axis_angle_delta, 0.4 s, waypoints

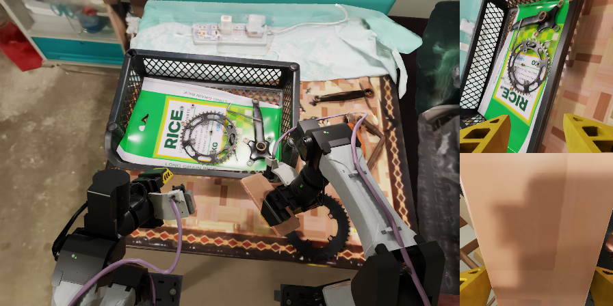R 182 -99 147, -41 32 -85, 46 -74 -50, 75. L 212 151 203, 65 -41 -64, -75 -30 -58, 43. Camera 27 19 868, 38 1 -92, 8 -100 2

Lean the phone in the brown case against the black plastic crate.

right position: 1.9 4.7 -1.8; rotation: 0.88 -0.36 0.30 10.2; gripper: 6.0
left position: -2.1 -7.6 -1.1; rotation: 0.29 -0.44 -0.85 48.5; gripper: 3.2
